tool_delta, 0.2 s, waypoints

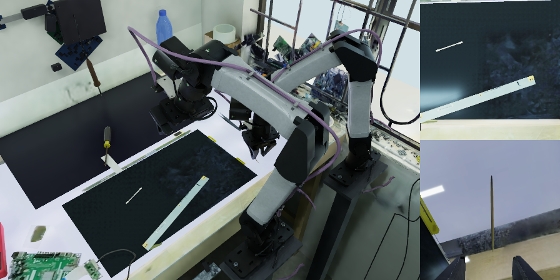R 153 833 847, -1 100 -1, 92 1 40, 30. L -82 575 698, -30 89 34, 76 1 65, 90. Camera 870, 0 67 74, 100 0 0

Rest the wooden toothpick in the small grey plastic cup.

R504502509501501500499
